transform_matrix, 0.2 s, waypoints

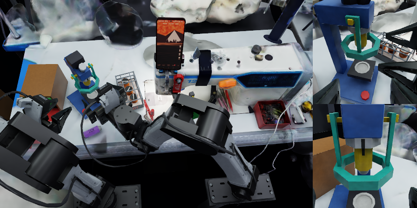R 319 230 130, 79 61 -3, 61 -79 0, 97. L 264 331 165, 78 -57 -27, -59 -81 -1, 54. Camera -105 65 826, 47 -4 -88, -8 -100 0
right matrix: 0.026 0.611 0.791 0.319 0.022 -0.792 0.611 0.230 0.999 0.002 -0.034 0.130; gripper: 0.097
left matrix: 0.215 -0.590 0.778 0.264 -0.166 -0.807 -0.566 0.331 0.962 -0.008 -0.272 0.165; gripper: 0.054

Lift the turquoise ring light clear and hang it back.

right matrix: 0.028 0.612 0.791 0.330 0.027 -0.791 0.611 0.235 0.999 0.004 -0.039 0.132; gripper: 0.098
left matrix: 0.201 -0.568 0.798 0.265 -0.136 -0.823 -0.552 0.337 0.970 0.003 -0.243 0.167; gripper: 0.055
